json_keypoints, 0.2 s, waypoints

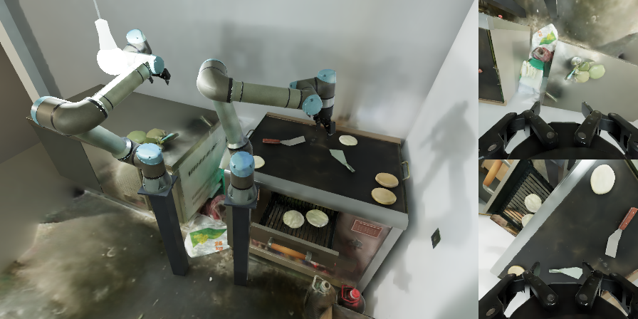R 223 -606 420, 9 -16 -98, 88 48 0, 88. L 378 294 563, 48 0 -88, 0 100 0, 87. Camera -919 -368 1116, 77 13 -62, 16 -99 0
{"right": {"points": [212.4, -587.0, 537.6, 176.3, -631.9, 419.4, 270.7, -580.2, 419.9]}, "left": {"points": [320.6, 293.6, 668.9, 377.7, 347.4, 563.5, 377.7, 240.2, 563.2]}}

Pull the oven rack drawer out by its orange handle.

{"right": {"points": [125.8, -649.8, 480.4, 69.1, -669.2, 363.3, 175.3, -652.4, 358.6]}}
